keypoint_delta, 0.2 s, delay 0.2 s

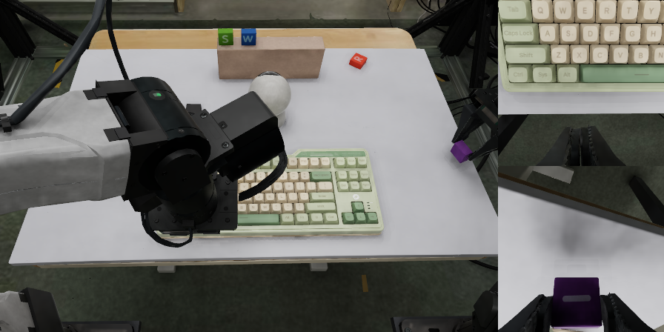R 395 499 364, -29 95 -12, 35 -1 -94, 29. L -60 449 202, 0 98 20, 100 0 1, 0. Camera 550, 1 84 54, 100 -1 0

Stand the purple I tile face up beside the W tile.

R459488479597508532593510552 L500500500500501500500500500
